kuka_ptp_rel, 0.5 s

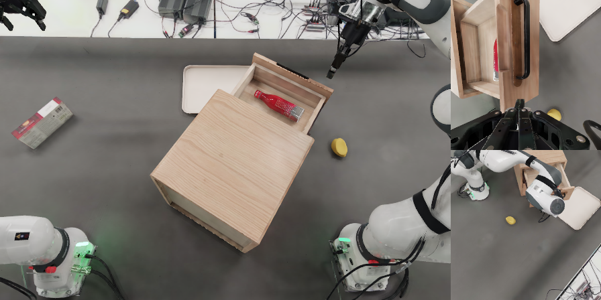R joints -16 28 23 -81 15 76 -48, 534 112 303, -54 36 -76, 63 -44 -65, 0. Camera -44 515 1044, 39 -4 -92, -4 -100 2

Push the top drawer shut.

PTP_REL {A1 -2.18, A2 -8.52, A3 3.88, A4 -16.09, A5 2.43, A6 8.39, A7 -0.48}
